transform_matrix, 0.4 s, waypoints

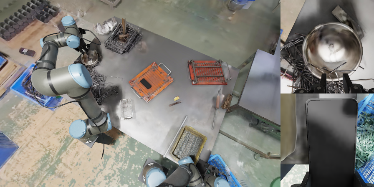R 139 -548 23, 0 0 -100, 4 -100 0, 66. L 503 637 166, 0 0 -100, 52 -85 0, 29. Camera 88 -125 1150, 32 18 -93, 50 -86 0
right matrix: 0.999 0.043 -0.003 0.139 0.043 -0.999 0.004 -0.548 -0.003 -0.005 -1.000 0.023; gripper: 0.066
left matrix: 0.852 0.523 0.002 0.503 0.523 -0.852 -0.004 0.637 -0.001 0.004 -1.000 0.166; gripper: 0.029

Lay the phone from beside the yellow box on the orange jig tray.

right matrix: 0.998 0.057 0.000 0.148 0.057 -0.998 -0.003 -0.541 0.000 0.003 -1.000 0.114; gripper: 0.026
